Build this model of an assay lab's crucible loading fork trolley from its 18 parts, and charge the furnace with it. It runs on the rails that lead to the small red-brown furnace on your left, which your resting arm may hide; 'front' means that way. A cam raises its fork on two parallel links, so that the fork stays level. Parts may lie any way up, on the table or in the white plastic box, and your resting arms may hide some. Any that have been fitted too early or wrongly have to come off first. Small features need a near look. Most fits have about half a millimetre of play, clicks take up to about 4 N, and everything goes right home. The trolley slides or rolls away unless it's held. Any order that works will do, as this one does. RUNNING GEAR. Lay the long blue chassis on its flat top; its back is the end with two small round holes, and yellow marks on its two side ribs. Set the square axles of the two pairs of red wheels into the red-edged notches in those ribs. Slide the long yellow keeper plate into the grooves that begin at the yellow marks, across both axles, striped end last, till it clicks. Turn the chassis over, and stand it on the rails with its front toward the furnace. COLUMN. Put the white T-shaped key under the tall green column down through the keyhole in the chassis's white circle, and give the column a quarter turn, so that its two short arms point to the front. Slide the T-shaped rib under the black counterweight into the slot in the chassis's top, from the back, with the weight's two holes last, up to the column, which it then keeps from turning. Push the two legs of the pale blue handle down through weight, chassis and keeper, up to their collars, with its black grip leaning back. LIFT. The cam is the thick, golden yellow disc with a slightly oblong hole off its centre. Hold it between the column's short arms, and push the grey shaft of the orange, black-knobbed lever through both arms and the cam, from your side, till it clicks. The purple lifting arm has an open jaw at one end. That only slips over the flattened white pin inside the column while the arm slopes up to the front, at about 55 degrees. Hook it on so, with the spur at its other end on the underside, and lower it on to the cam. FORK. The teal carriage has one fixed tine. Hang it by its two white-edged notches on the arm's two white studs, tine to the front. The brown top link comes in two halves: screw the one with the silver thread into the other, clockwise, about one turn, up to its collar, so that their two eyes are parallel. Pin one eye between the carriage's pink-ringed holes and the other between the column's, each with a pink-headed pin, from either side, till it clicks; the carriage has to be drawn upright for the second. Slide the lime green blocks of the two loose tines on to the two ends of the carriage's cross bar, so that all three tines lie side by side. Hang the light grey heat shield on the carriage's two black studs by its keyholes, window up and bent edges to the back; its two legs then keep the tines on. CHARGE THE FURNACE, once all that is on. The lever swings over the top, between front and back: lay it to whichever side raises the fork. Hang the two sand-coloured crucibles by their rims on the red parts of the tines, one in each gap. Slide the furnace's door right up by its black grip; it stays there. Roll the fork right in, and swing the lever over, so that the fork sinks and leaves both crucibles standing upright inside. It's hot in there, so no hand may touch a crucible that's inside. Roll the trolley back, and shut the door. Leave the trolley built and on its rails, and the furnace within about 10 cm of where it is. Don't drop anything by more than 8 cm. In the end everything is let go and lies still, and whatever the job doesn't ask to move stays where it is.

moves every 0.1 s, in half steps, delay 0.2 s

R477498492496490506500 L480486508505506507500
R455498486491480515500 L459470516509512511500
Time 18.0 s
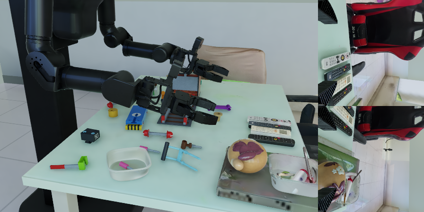C522 R551598468596527489488499401106e406560492 L580598572587526459458499409105e444561627

R446496474489478515500e450478423 L450454527512516513500e485482586
R449492480490480513500e455474426 L446454526512518514500e494476593
R455498486490482513500 L453458521513516512500
R455498490490480513500 L452458519512516513500
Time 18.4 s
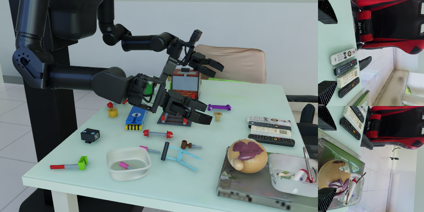C522 R542598464593536500503492400105e400557482 L570592576579539452448500414105e442559637

R450496483489478515500 L450456525512516513500
R453496480491482515500 L457456528513514510500
R453494480490480513500 L457460532513516512500
R446496483489476515500 L456460540514520514500
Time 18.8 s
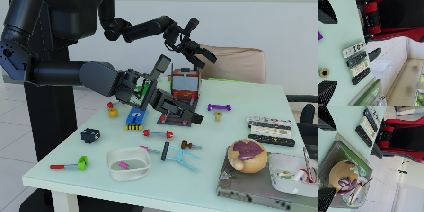C522 R532597462588546511518487403105e393551471 L560585580569550448439501421105e442554650

R453498480490482513500 L468466539512516508500
R454496482490482513500 L473472545514516507500
R446498483490478517500 L463480554517520510500
R456496481490482513500 L478478552515516505500
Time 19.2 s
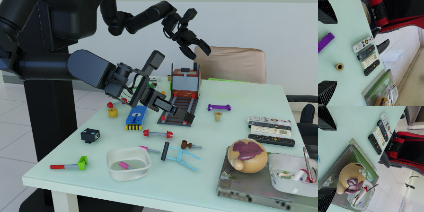C522 R524597459582554519532484407105e389545463 L552579586558560444430501429105e445548659

R458496482492482512500 L483488554513516506500
R448498484491478515500 L481494564516520507500
R456494481490482513500 L488496565515516505500
R456498483492482512500 L490502567515516505500
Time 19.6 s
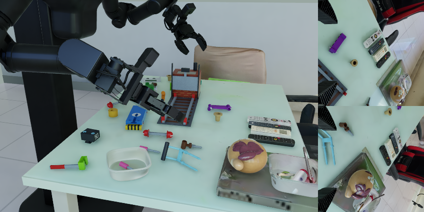C522 R512596455571564528549482415105e385536455 L545576598545569443419504441105e447537671

R453498485491480515500 L493506574515518505500
R452498478491480515500 L495508579516518502500
R454496482490480513500 L495510578516518502500
R451498481490482513500 L494510576515518505500
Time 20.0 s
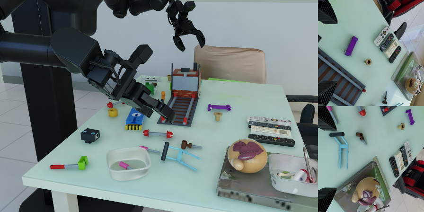C522 R504596453562571532561482423105e383528449 L544576609536575445413506452105e447526679

R451498481491480515500 L497510577515516505500
R452498483491480515500 L497510577514518503500
R452498478488480513500 L495508578514518503500
R451498481491480515500 L495508578514518503500
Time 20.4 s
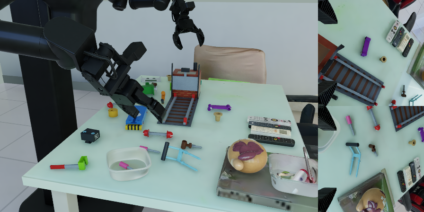C522 R494595449548580536574484435105e382519444 L542578626525582448406508467105e447517685

R451498481491480515500 L496508575514518503500
R451498479490480513500 L497510577516518502500
R451498481491482515500 L497508577514518503500
R454500482491482515500 L496506575514518503500
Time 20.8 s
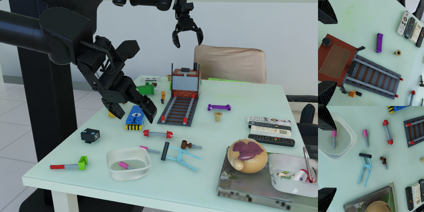C522 R485594446536586537583488446105e382513441 L541580639518587453402509480105e447512686

R458498482492482512500 L497506577514518503500
R458498482492482512500 L496508575514518503500
R464498485494486511500 L497508577514518503500
R470498489495488509500 L496506575515518505500
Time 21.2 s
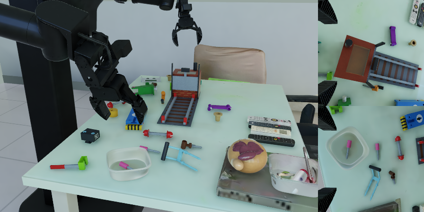C522 R475594442522591535592494460105e381508439 L539581656508592461400508497105e449508687

R474498489494490507500 L495506573515518505500
R471498488495488509500 L493508574514518503500
R473498492495488509500 L494510571514516503500
R478498489494492507500 L495508558512514504500
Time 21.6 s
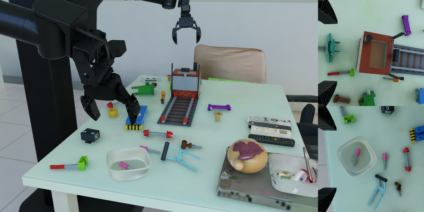C522 R469594440514593533594497467105e381506439 L538582668502595469401506510105e453504688

R488498496497496503500 L497504546510512503500
L497504540507510501500
L496504534507508501500
L499502524505506502500
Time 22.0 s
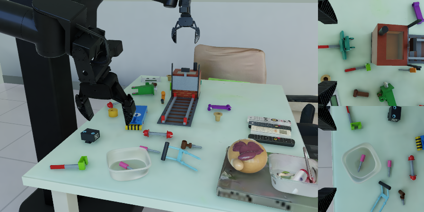C522 R466593439509595531596500472105e381505438 L537584679498597476402503520105e457501687

L501502519
L500502517504504500500
L499502518504504500500
L500500515503504501500
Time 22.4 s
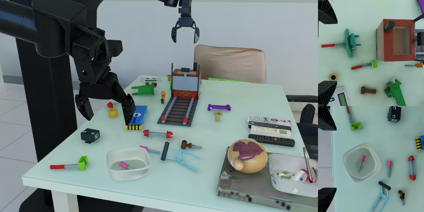C522 R466593439509595531596500472105e381505439 L537584684496598479403501524105e460498687

L500500517503504501500
L500500515
L499500509
hold
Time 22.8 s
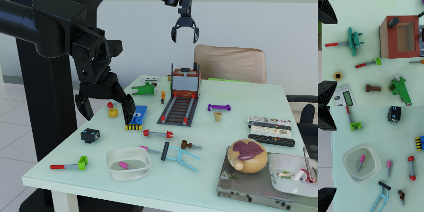C522 R466593439509595531596500472105e381505439 L536585687495598481404500527105e462497687

hold
hold
R515508522502502499500 L483502479
R531518544502506499500 L464504459498498501500
R535520555502508499500 L456502440495496498500
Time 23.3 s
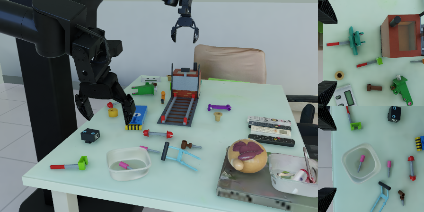C522 R467594440510594532596500471105e382504438 L535585688494598483404499527105e459499687

R535520555502508499500 L457496442497498497500
R533518549500508500500 L459498446496498500500
R533518549500508500500 L457500448496498500500
R536518552502508499500 L453502448497496499500
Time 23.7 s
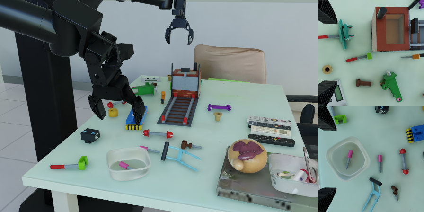C522 R474598451512594532593500464105e387504436 L525586676494598479403500525105e445509687

R540518555504508499500 L451504449
R540516557504508499500 L454504445496498501500e454504497
R540516557501508497500 L453506443496496501500e456500498
R539514553501508497500 L455508447
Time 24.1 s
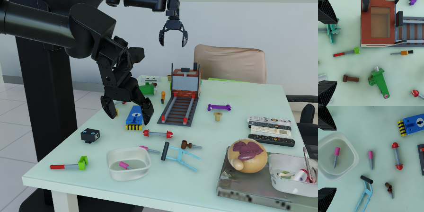C522 R480603461514594532591500458105e391512438 L516587665495597477403500522105e435513686

R534514551504508499500 L456510444496498501500
R531514546504508499500 L459512441496496500500
R527514541502506499500 L460516443496496500500
R524510533502504499500 L462518438496498501500
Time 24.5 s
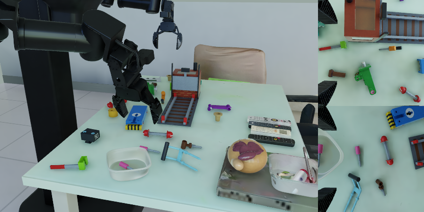C522 R487606471517593532588500453105e396523442 L508588654495597475402500519105e428514685

R521508530502504499500 L466520436496496501500
R519508525 L466520436494496502500
R515508522500504500500 L468522437494496502500
R514508518 L472526436
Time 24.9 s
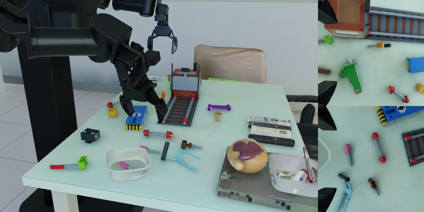C522 R491608478518593533587500451105e399529445 L502592642496596472401500516105e423516684

R513506516502504499500 L475524437496498501500
R510504509 L476524436494498500500
R504502500 L481522443496496500500
L481520452
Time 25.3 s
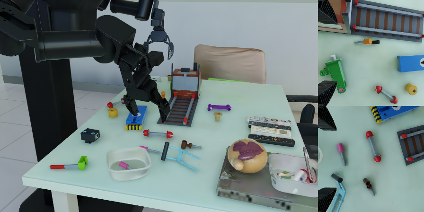C522 R493609481519592533586501449105e401531447 L497597630496595470401500514105e422519682

L485514458496498501500
L488512466
L493510473
L494508479
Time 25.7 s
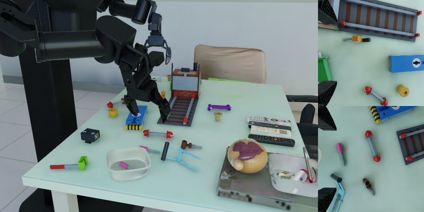C522 R494609481519592533586501449105e402532447 L494601622496595468401500512105e423521681

L497504486497500499500
L497502488
L495504487
L494504485
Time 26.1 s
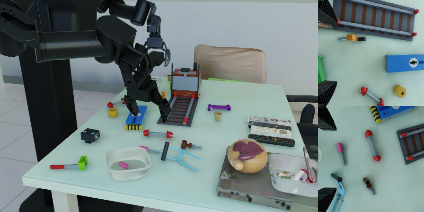C522 R494609481519592533586500449105e402532447 L493602619496594467401500512105e424522681

L496504484498498501500
L497504486
L499502492
hold
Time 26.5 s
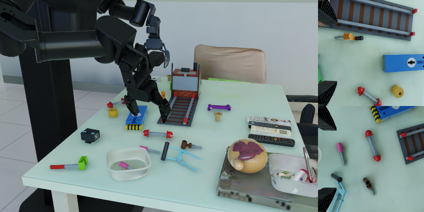C522 R494609481519592533586500449105e402532447 L492604616496594466401500511105e424523681

hold
hold
hold
R492508527500494500484
R481518555502488499484
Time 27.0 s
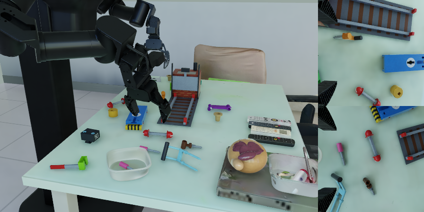C522 R494609481519592533586500449105e402532447 L492604616496594466401500511105e424523680

R485512547504490499487
R484512545504492499493
R482516557504488499500
R477520572504486500500
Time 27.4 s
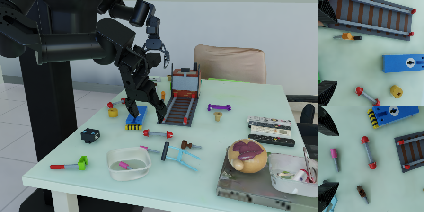C522 R491612488518592534588500453089e401534449 L492604616496594466401500511105e424523680

R478520569504486500500
R479518571504486499500
R481518570504486499500
R478518574504486500500
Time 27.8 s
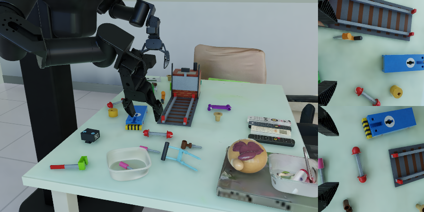C522 R487616500515591538592501461090e401536451 L492604616496594466401500511105e424523680

R479518571504486499500
R479516571506486498500
R479518571506484498500
R478520569504484499500
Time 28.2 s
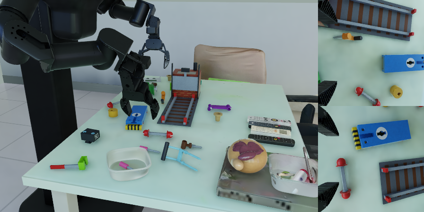C522 R483620516512590542596501471090e403541455 L492604616496594466401500511105e424523680

R478520567504486500500
R480518568504488500500
R482516561504488499500
R484514552504490499500
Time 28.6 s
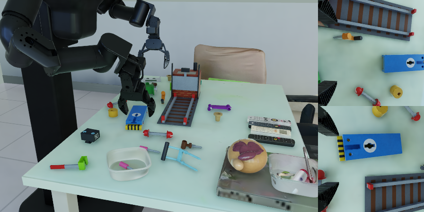C522 R479624529508589545598501480090e404544459 L492604616496594466401500511105e424523680

R486512540502492499500
R490510534502492499500
R493506531502494499500
R494506522502496499500
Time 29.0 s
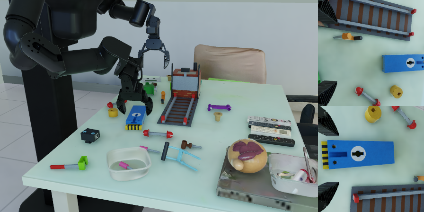C522 R476627538506588547599501487090e405547463 L492604616496594466401500511105e424523680

R495504519
R495504515500496500500
R496504517
R495504515500496500500
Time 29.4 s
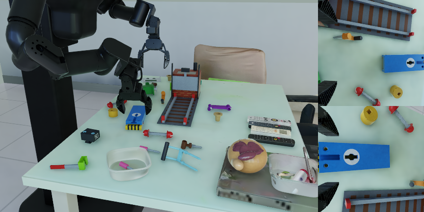C522 R475628542505588548599501489090e406548464 L492604616496594466401500511105e424523680

R495504515
R496502510502496499500
R498500505
hold
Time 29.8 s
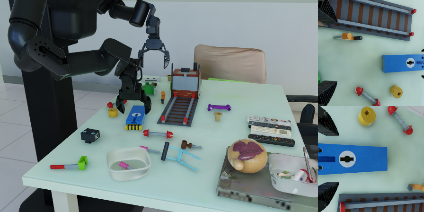C522 R474629544504587548600501491090e407549465 L492604616496594466401500511105e424523680

hold
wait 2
R504514509
R504528516
R502526516
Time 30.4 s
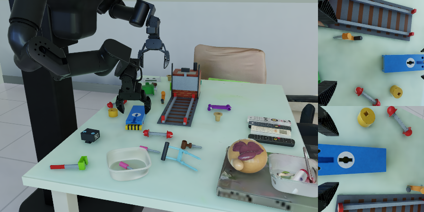C522 R474630545504587549600500491090e407550466 L492604616496594466401500511105e424523680

R501522513
R503518512
R501516513
R502512510
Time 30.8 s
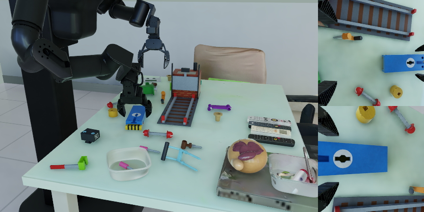C522 R475634547504587549600500491090e408551468 L492604616496594466401500511105e424523680

R501508508
R501508508
R501510508
R499512509
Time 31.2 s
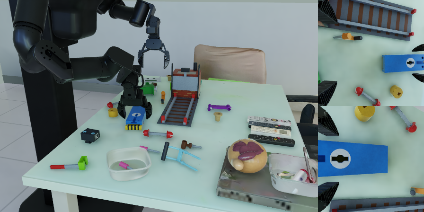C522 R475637549504587549600500491090e409552470 L492604616496594466401500511105e424523680

R500506506500500500460
R500502504501500502460
R499500503500500500460
R501500502500500500460
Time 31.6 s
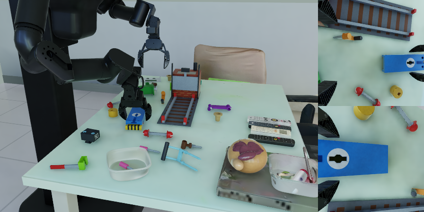C522 R475638549504587549600501491076e409553471 L492604616496594466401500511105e424523680

R501500502500500500460
R499500503500500500460
hold
hold
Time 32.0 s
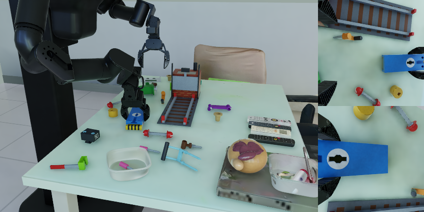C522 R475638549504587549600501491068e409553471 L492604616496594466401500511105e424524680

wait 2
R500472500 L495496483497498510479
R500444500 L492492464496494521479
R504436500501496482490 L494490448494494528482
R509446494502494467490 L494488442492494529491
R494462491504494466490 L495488439493494531500
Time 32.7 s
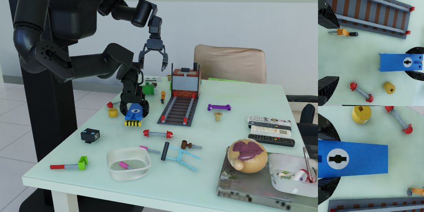C522 R475632549505588548600499491068e408551469 L490603611487592464401489508089e430526679

R495468493504494466490 L495488439494494533500
R496470491501492465490 L496488441493492531500
R494470491501492465490 L495488439491492532500
R493472494503492464490 L492488437492492533500
